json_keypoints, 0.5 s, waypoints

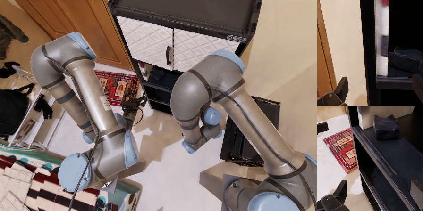R 464 28 682, 49 62 -61, 78 -62 0, 87. L 479 285 664, 99 -3 -14, -3 -100 0, 88. Camera 87 -5 1618, 31 14 -94, 18 -98 -8
{"right": {"points": [405.3, -45.8, 755.3, 422.1, 61.8, 681.7, 506.2, -5.0, 681.6]}, "left": {"points": [360.3, 288.1, 680.3, 477.6, 231.0, 663.6, 480.5, 338.6, 663.7]}}

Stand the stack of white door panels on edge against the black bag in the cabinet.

{"right": {"points": [386.2, -57.8, 760.5, 404.9, 49.0, 686.2, 487.9, -18.8, 686.9]}, "left": {"points": [360.3, 288.2, 680.5, 477.6, 231.1, 663.7, 480.6, 338.6, 663.8]}}
